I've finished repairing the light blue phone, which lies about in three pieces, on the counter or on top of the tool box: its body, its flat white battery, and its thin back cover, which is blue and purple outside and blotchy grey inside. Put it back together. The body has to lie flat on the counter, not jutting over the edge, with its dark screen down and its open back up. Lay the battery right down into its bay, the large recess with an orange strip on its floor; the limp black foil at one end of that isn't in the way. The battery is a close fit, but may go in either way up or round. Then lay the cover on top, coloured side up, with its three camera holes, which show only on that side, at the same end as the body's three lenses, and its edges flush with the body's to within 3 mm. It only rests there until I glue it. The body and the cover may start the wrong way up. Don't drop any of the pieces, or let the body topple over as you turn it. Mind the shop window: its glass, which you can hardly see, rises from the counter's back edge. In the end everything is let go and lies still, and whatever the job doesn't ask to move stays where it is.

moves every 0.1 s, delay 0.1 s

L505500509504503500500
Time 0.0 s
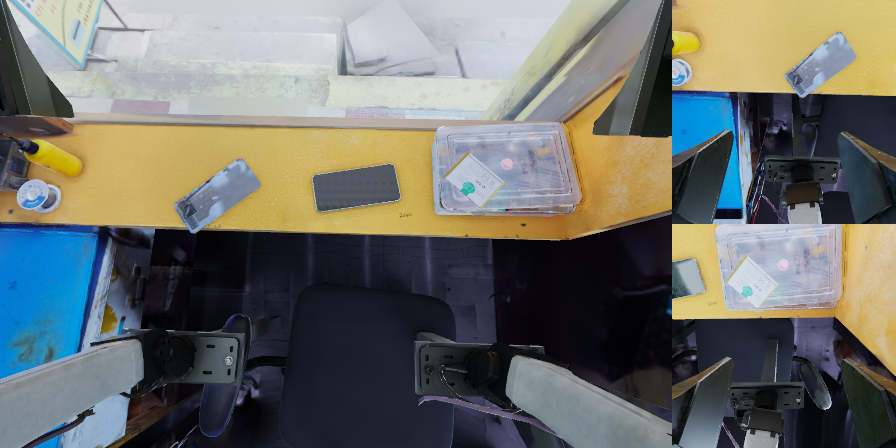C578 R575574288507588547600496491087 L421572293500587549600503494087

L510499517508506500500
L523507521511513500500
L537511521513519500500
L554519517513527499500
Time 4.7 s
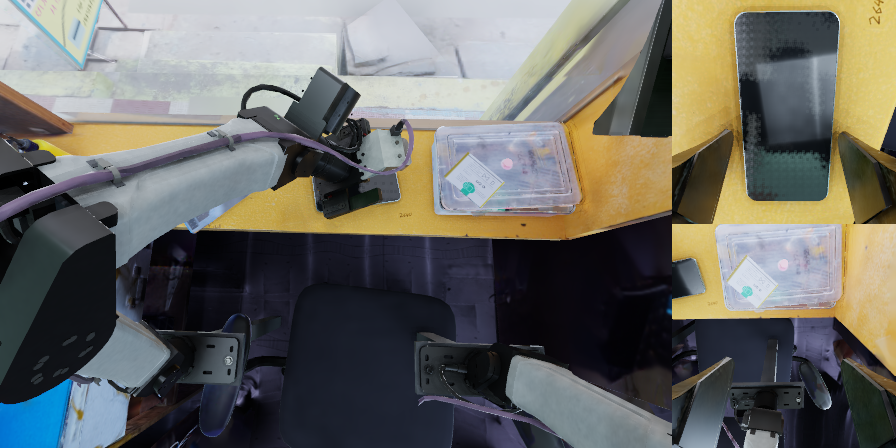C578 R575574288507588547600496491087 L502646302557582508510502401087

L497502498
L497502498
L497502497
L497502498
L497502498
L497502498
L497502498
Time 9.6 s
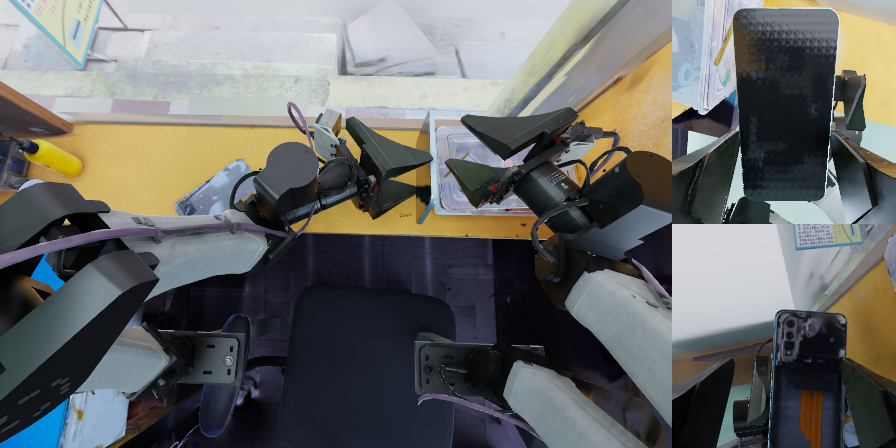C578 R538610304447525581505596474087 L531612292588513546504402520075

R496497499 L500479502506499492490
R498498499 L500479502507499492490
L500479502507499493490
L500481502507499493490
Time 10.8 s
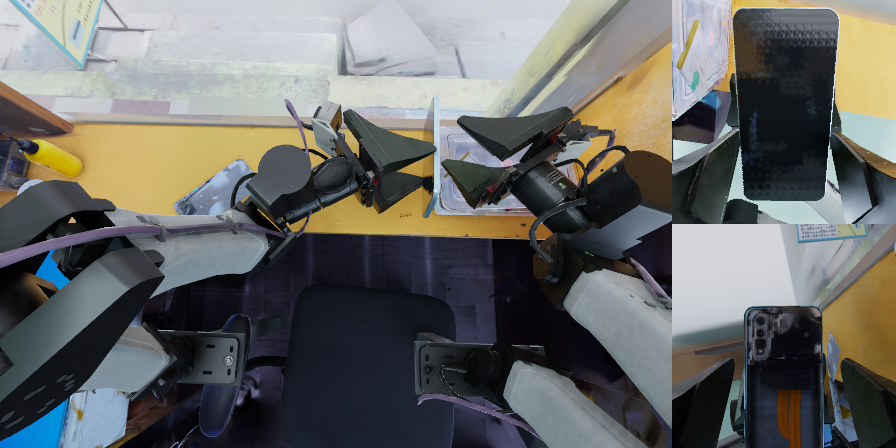C578 R537610303445524580505597475087 L531606293588503547495401514075

hold
R497499500501499500500
R494499499
R490499498501497500500
R488499498501496500500
R490498498501496500500
R491498498501497500500
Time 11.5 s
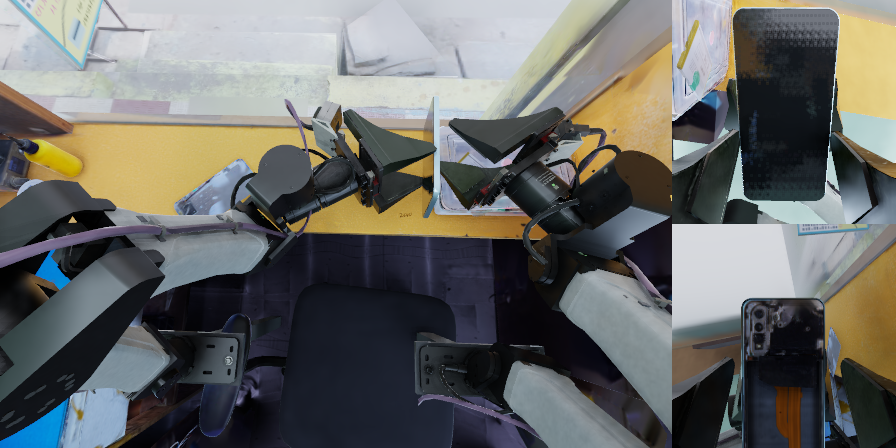C578 R534610302442523578506597476087 L531606293588503547495401514075

R492498499
R491498498500497500500
R492498498
R494498499500498500500
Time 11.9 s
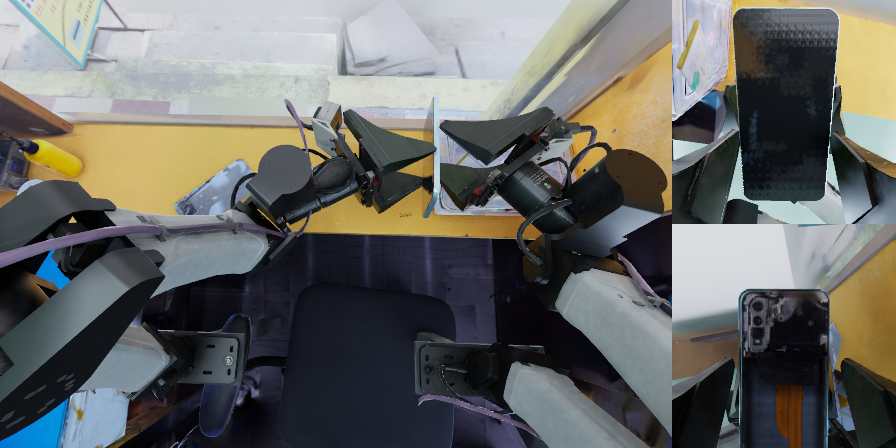C578 R531610302440523576507597476087 L531606293588503547495401514075

R496498500
R498499500
hold
hold
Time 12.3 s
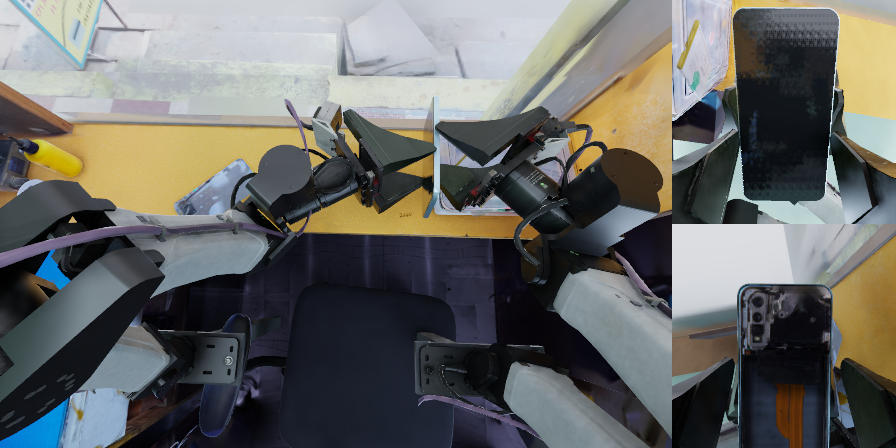C578 R530610301439523576507597477087 L531606293588503547495401514075

hold
R500499501500500500460
R500499501500500500460
R500499501500500500460
R500499501500500500460
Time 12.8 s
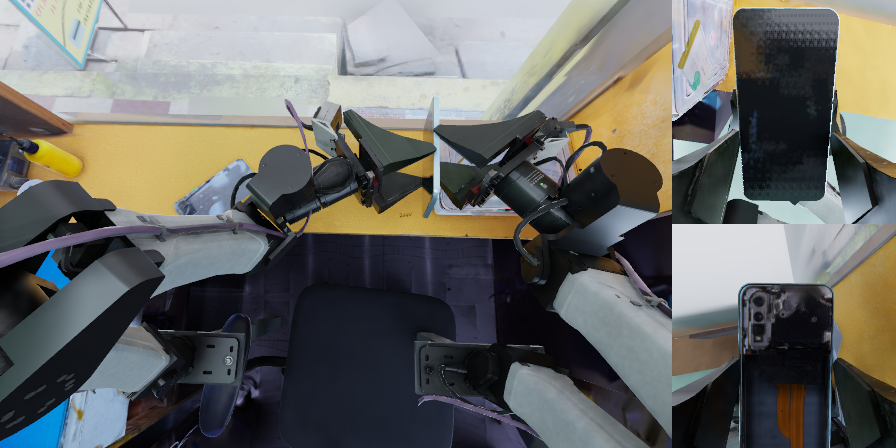C578 R530610301438523575507597477075 L531606293588503547496401514075

R500499501500500500460
hold
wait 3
L501500498500501500514
L502499496500502500513
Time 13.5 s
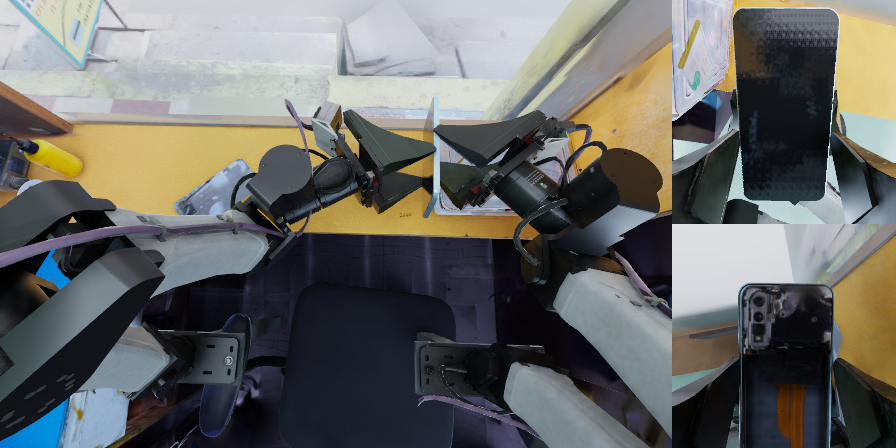C578 R530610301438523575507597477075 L531606293588503547496401514075

R501502500499500499490 L496502498500502501512
R504504501498501499490 L490506499499502502500
R511513504495506495490 L477511504498499506500
R518521508493510491490 L464515509497495510500
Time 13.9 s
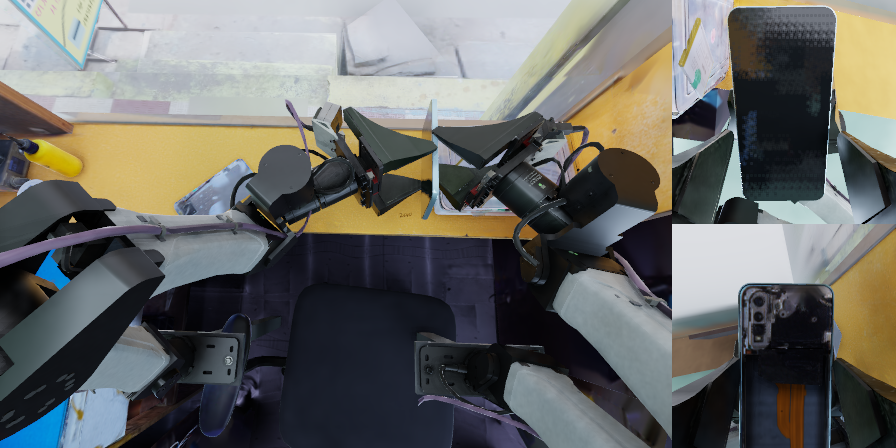C578 R529611301438524575507596474075 L530607293588504547496401515086

R522529512493515480490 L448504519500489512500
R524532516494518470490 L440488524505485513500
R514529515498514459490 L436469527511483514500
R505527514499508451490 L435462528513482515500
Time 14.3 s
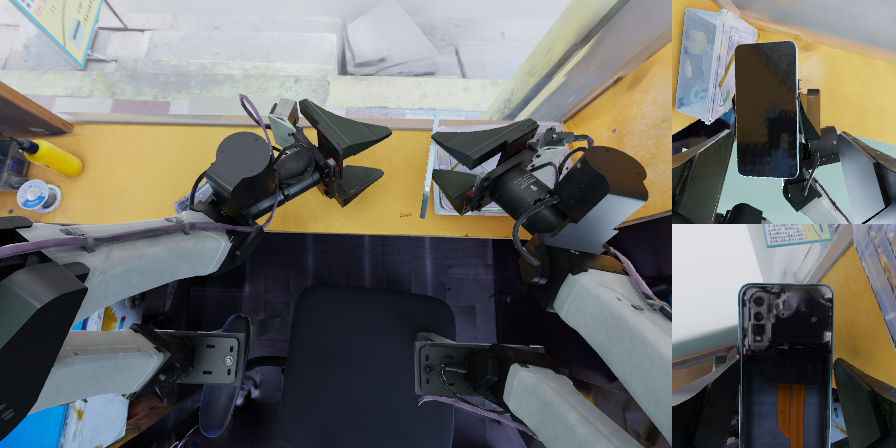C578 R533619303452540578519592465075 L514607301580513558503402518086

R498524513500503447490 L434457530514481516500
R498522513501501445490 L434455532515479516500
R499520513501499445490 L442451532515480514500
R500520515501498444490 L448447529516482512500
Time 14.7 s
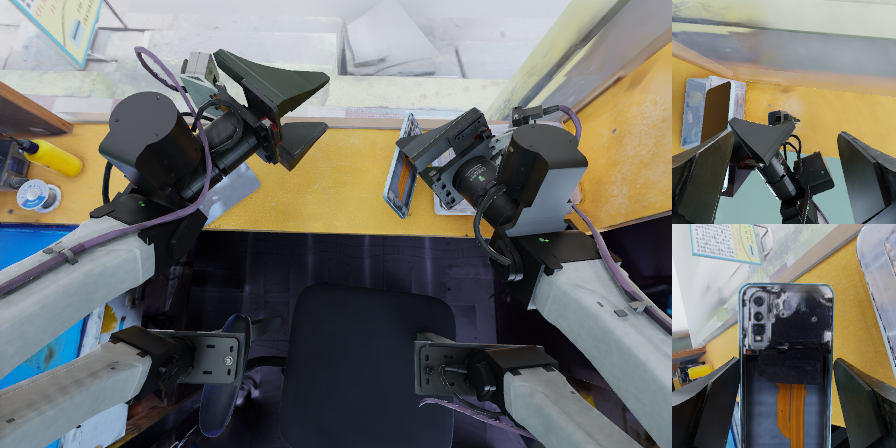C578 R527626305470556577560574470075 L494592311565510575510401505086

R498521515501496446490 L462456521513487510500
R495519515502494448490 L471465514511490508500
R492520512502492454490 L483478506508494506500
R489521511501491460490 L490485502506496505500
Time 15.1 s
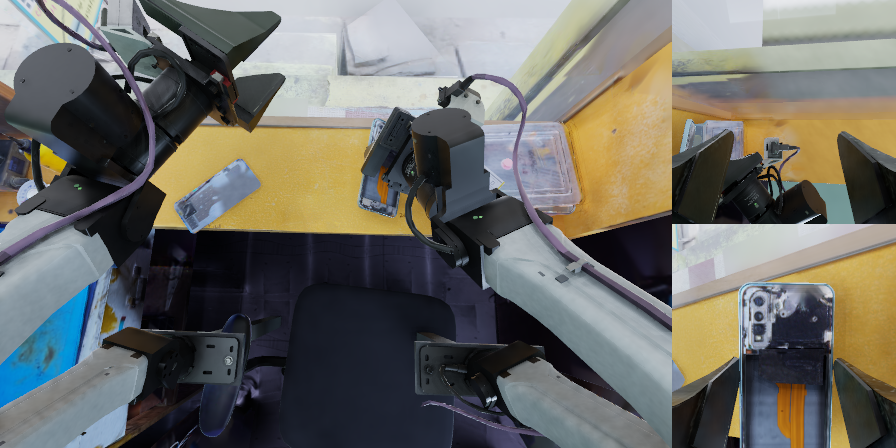C578 R520632307490564576591538481075 L483581319554506584517402496086

R493524508499493468490 L493485501506497504500
R497526506497494475490 L494484500506498503500
R506521505498498482490 L494483500506498503500
R510516504498500487490 L494482500506498502500
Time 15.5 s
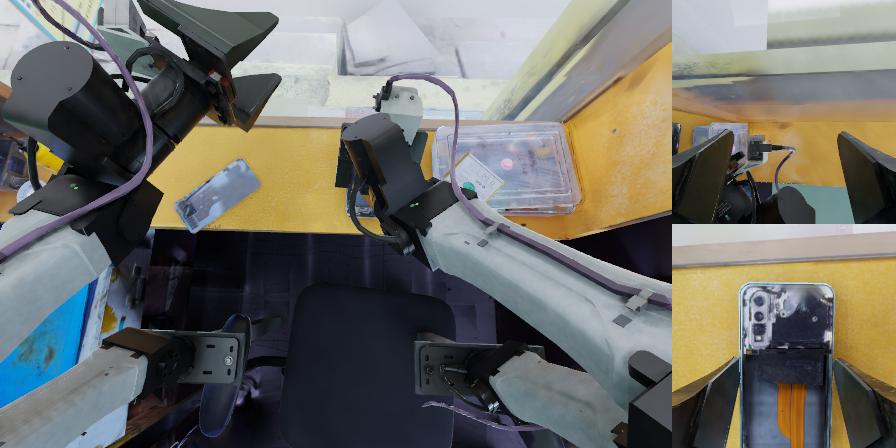C578 R515640308498568574599511492075 L482582319554507584519402497086

R511508505500502491490 L494483500506498502500
R509503506501502493490 L496489500504498501500
R508502506501502494490 L498496501
R507501506501502494490
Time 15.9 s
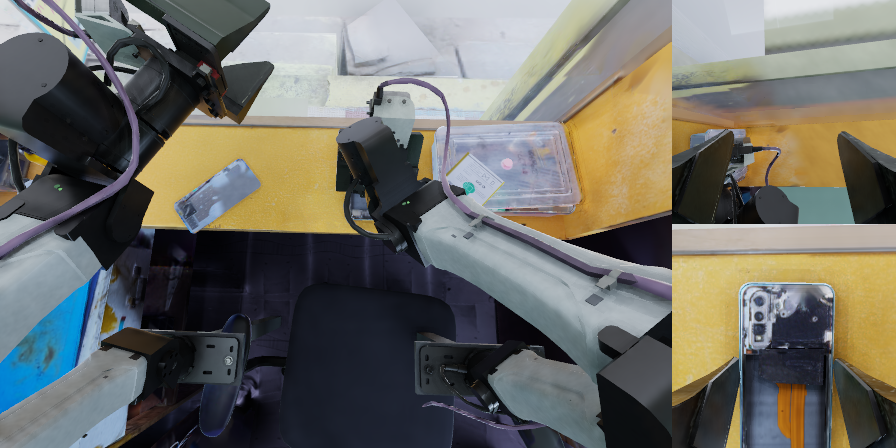C578 R516642308501569572600506493075 L481577319552503585521403491086

R507502505501502494490
R508502505501502494490
R507502503500502495490
R505501502500501497490
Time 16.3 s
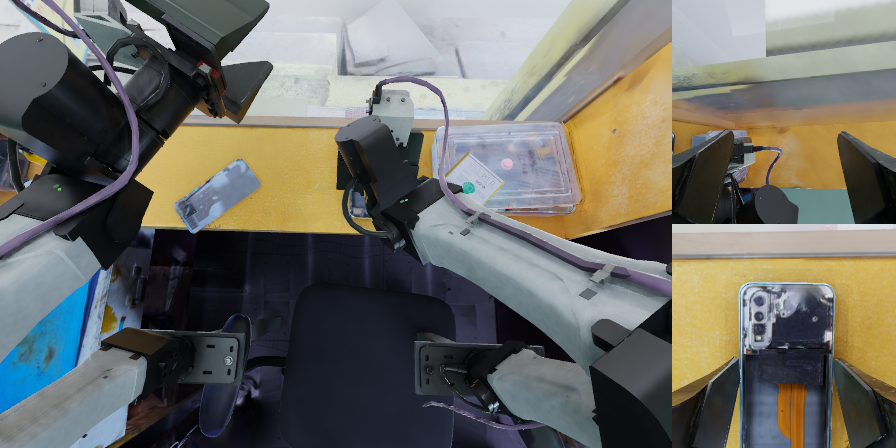C578 R517643308503568573600503492075 L481577319552504586521403492086

R503500502
hold
hold
hold
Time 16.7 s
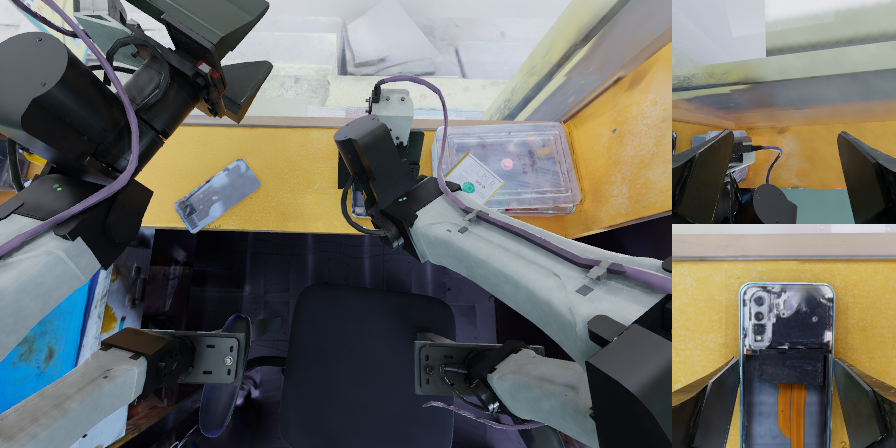C578 R518643309505568573600501492075 L481577319552504586521403492086

hold
R501501500
R501503499
R501506498499500499490
R501509497498500499490
R501508498
R502508498499500499490
R502508498499500499490
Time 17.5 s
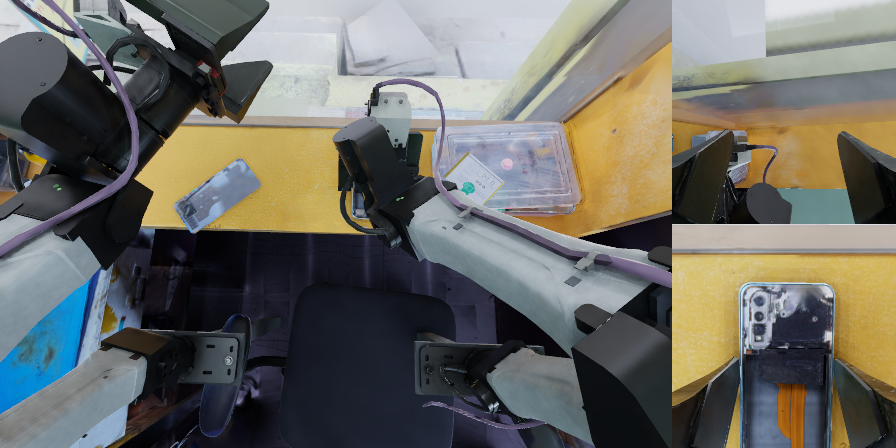C578 R518645308506569572600500492075 L481577319552504586521403492086

R502507498
R502507498499500499490
R501505498
R501504498
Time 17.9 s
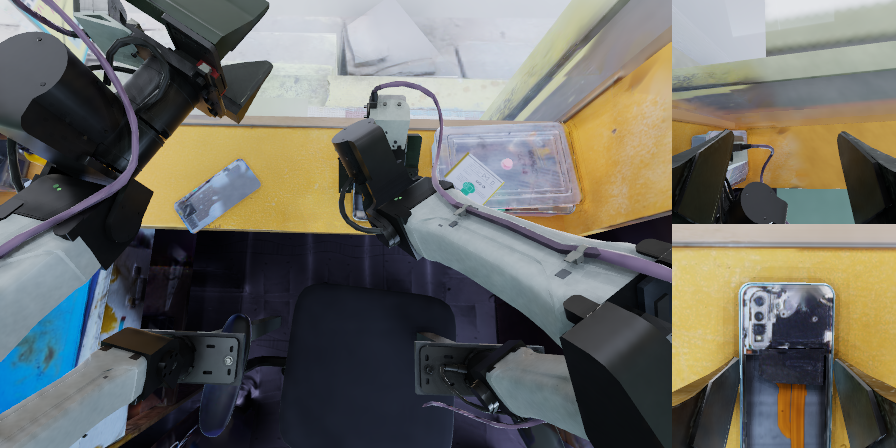C578 R519646308507570571600498492075 L481577319552504586521403492086

R501503499
R501502499
R501502499
R501502499
R501502499
R501502499
R501502499
R501502499
R501502498
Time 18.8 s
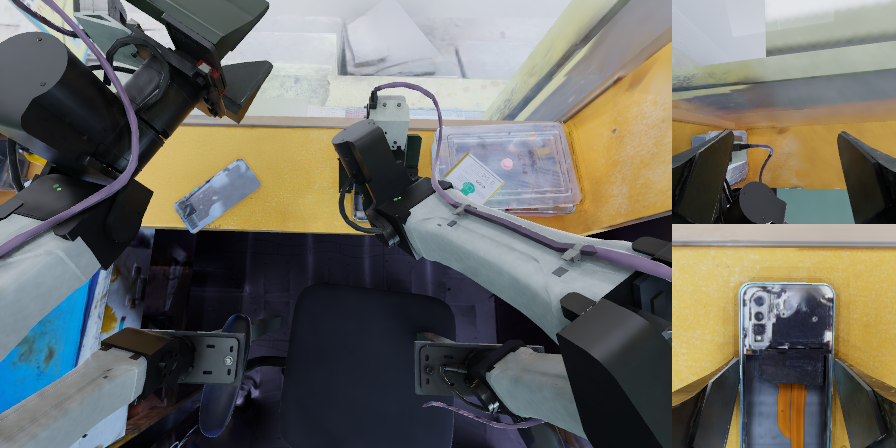C578 R519647308507570571600498492075 L481577319552504586521403492086

R501502499
hold
hold
hold
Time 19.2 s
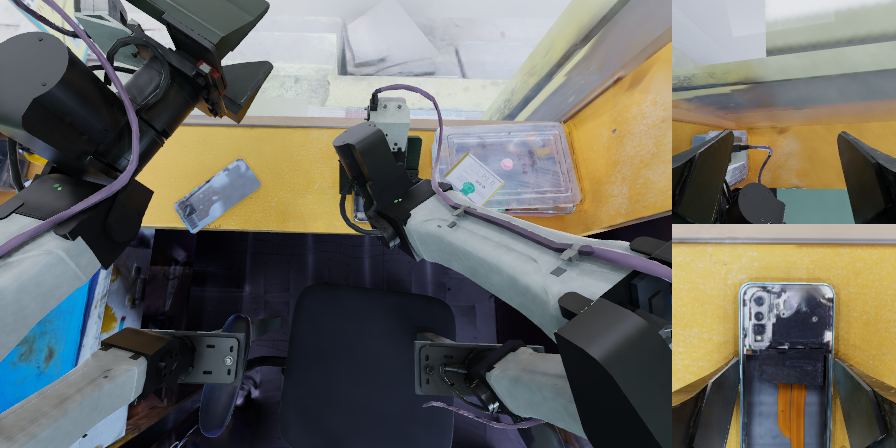C578 R519647308507570571600498492075 L481577319552504586521403492086

R500500499499500499514
R500500499499500499513
R500501499499500499512
hold
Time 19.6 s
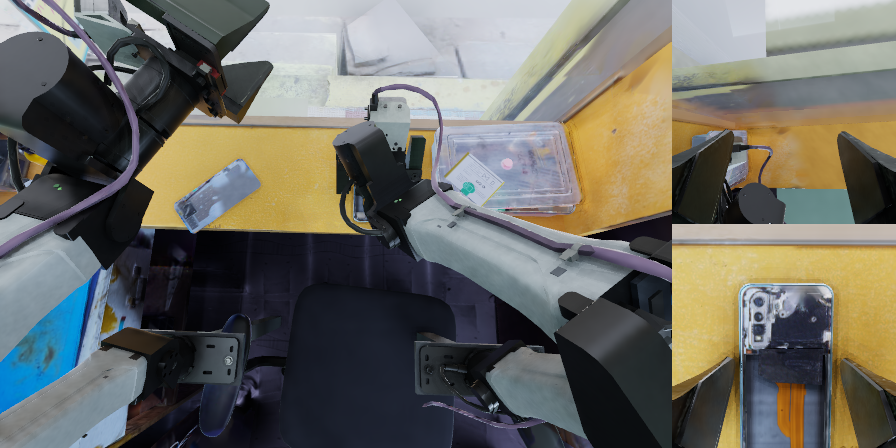C578 R519647308507570571600498492086 L481577319552504586521403492086

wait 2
R499497500500500500500
R498494500501500501500
R498488497500497501500
R497482494499495502500
R499477486495487501500
R501472479490479501500
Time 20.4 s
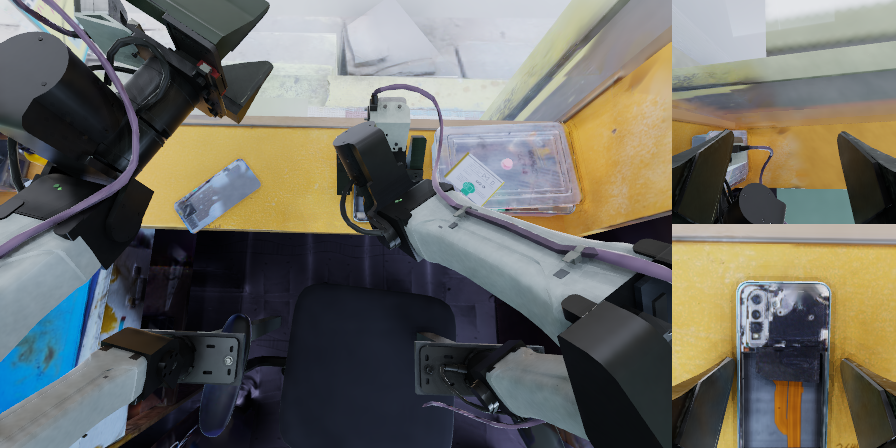C578 R520646307507571570600497493086 L481577319552504586521403492086

R510469475486470499500
R519468472483463497500
R527462477487457497500
R530456480492453499500
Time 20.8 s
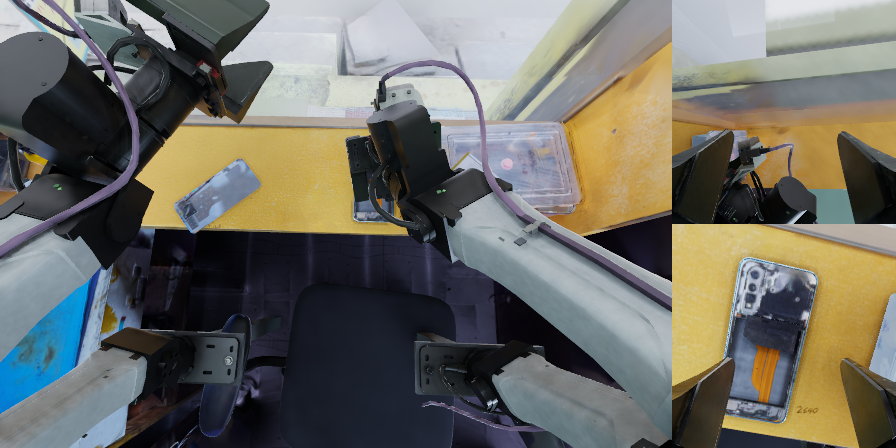C578 R526637304494577563598494516086 L481577319552504586521403492086

R538459482498453500500
R541463482503455501500
R544476483504462500500
R543485486504468500500
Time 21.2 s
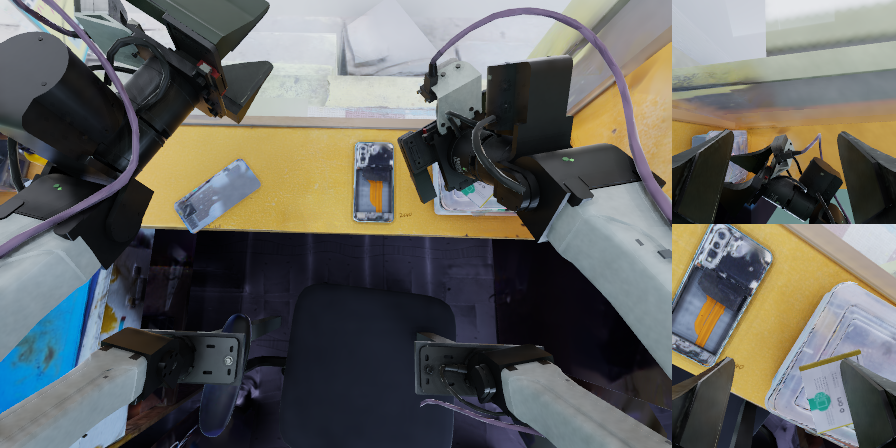C578 R545626304478579557588491547086 L481577319552504586521403492086

R532493491502476501500
R522497496501482501500
R506502497499486503500
R496505496498489505500
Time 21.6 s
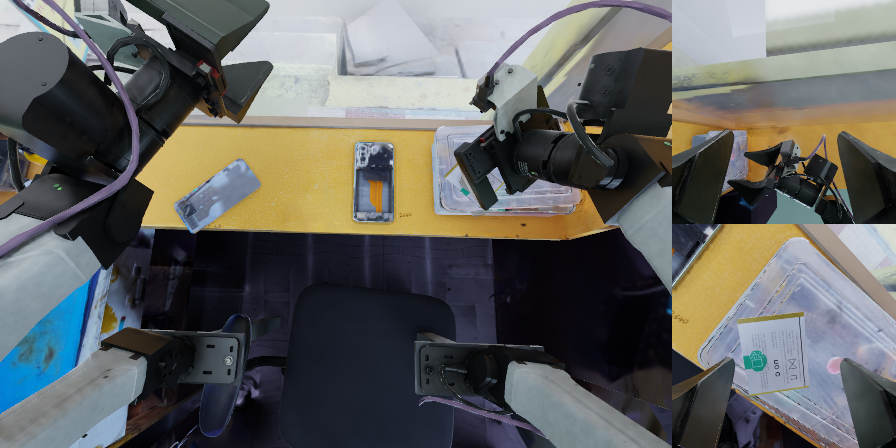C578 R561625304473580554579486560086 L481577319552504586521403492086

R491500496498492506500
R491496497499495506500
R491494497500496506500
R491492497500497506500
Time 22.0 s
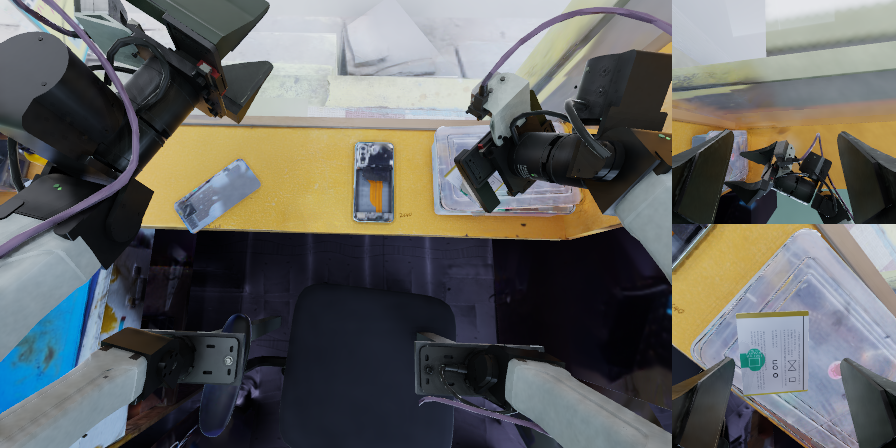C578 R561628303471581550575487565086 L481577319552504586521403492086

R491492497500497507500
R491492497500497507500
R492493498500498506500
R494495498500498504500
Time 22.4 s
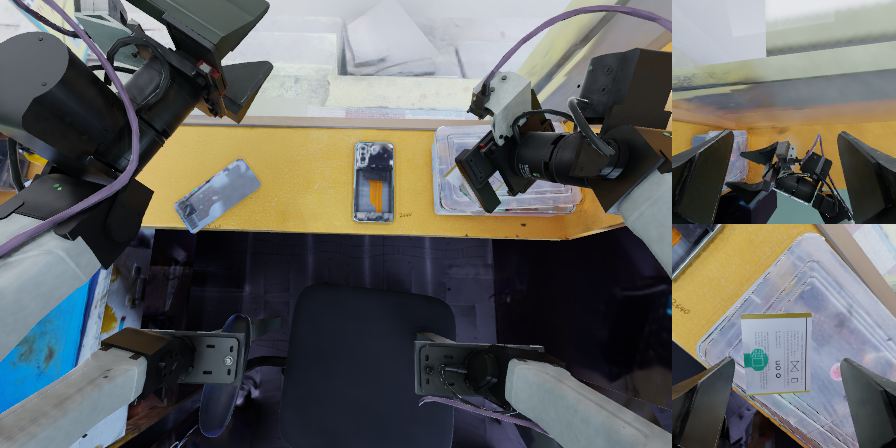C578 R560627303468581550575489566086 L481577319552504586521403492086

R496497499
R498498499
hold
hold
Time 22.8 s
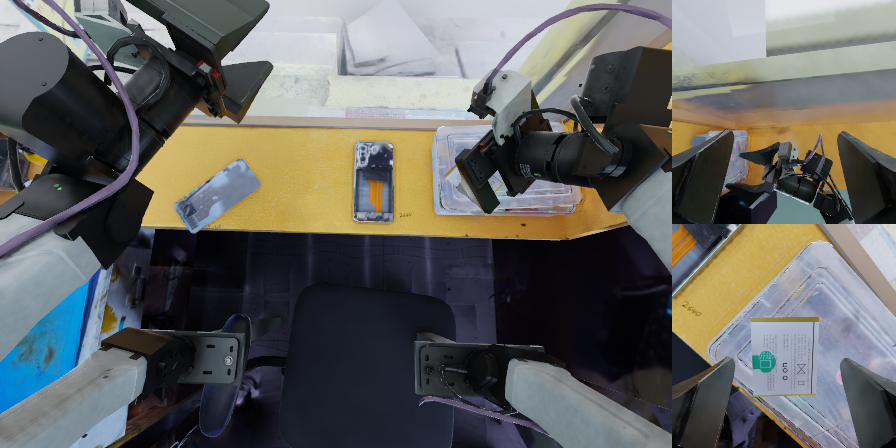C578 R558626303464580549574492567086 L481577319552504586521403492086

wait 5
R502504501499500500492
R503509501498500500492
R503509501497500500495
R502513500496500500500
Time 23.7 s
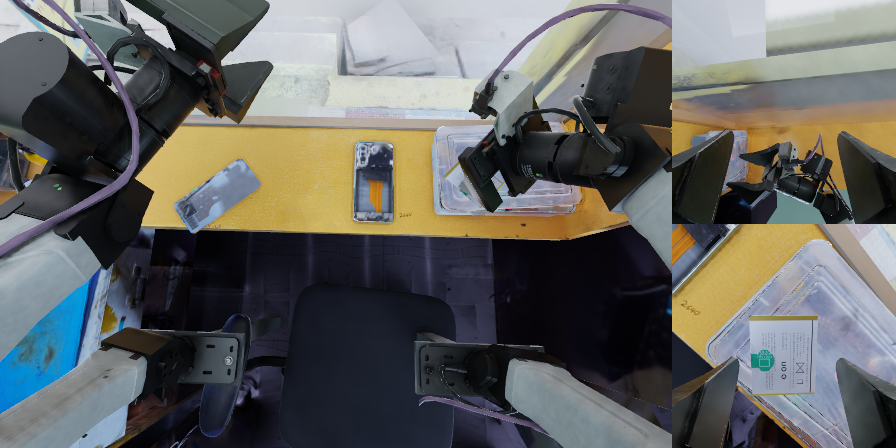C578 R559626303464580549574492567079 L481577319552504586521403492086

R501515500495500501500
R501517499494500501500
R501517499494500501500
R501515500495500501500
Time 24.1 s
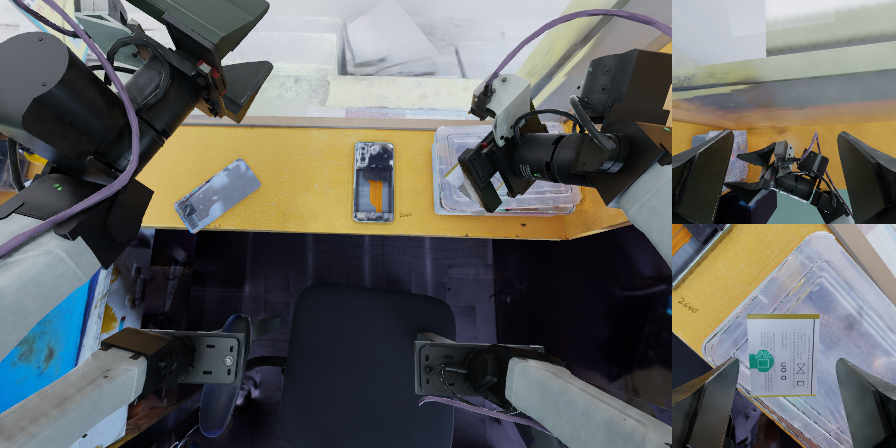C578 R559629302464581546574494567079 L481577319552504586521403492086

R500514500496500501500
R500513500496500501500
R499512500496500501500
R500510500497500501500
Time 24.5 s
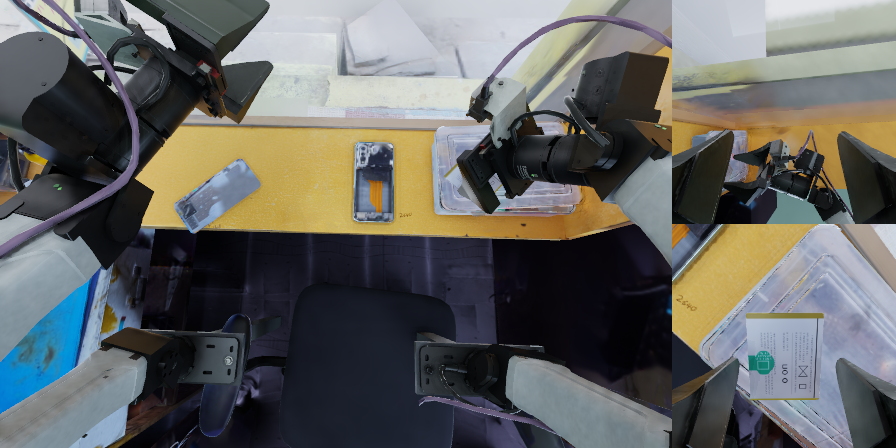C578 R559631302464582544574497567079 L481577319552504586521403492086

R500508500
R500507501
R499507500
R499507500
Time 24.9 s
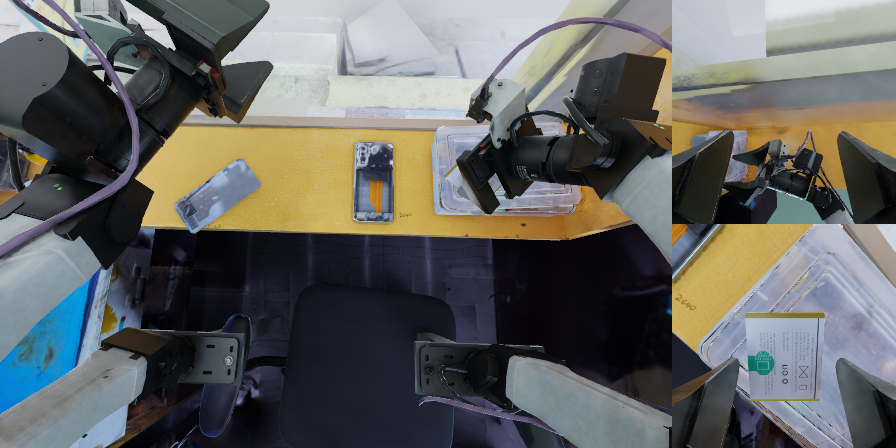C578 R560632302464583543574497567079 L481577319552504586521403492086

R499506501
R499504501
R499502501
hold
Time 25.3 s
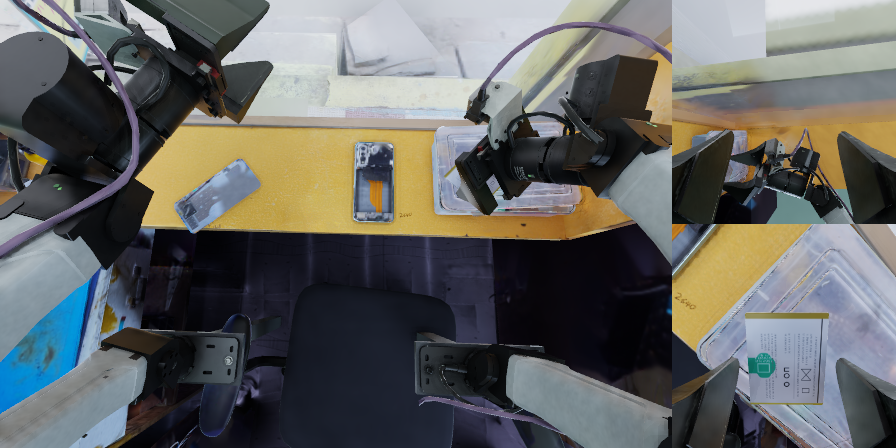C578 R560634301463583541574499567079 L481577319552504586521403492086

hold
R500500501500500500460 L498517496497501509500
R500501501500500500460 L495533493494503517500
R500501501500500500460 L487545488494503528500
